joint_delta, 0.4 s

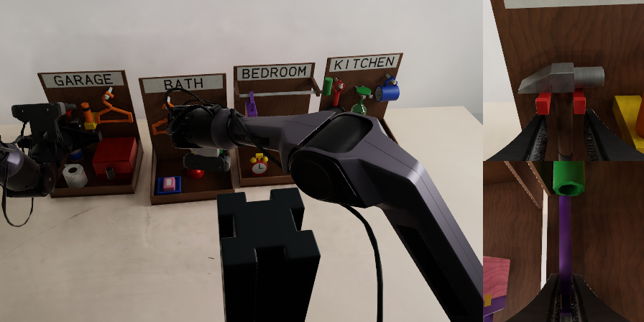R joints 38 138 -111 -66 51 -87, 521 1 137, 85 -18 -50, 21 98 -1, 8. L joints 1 127 -60 3 -54 -2, 558 328 116, 99 2 -15, 3 -100 1, 28. Camera -132 -8 579, 76 -5 -65, -7 -100 0

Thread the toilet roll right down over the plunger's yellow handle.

R501511512476490531492 L507466564507463500499
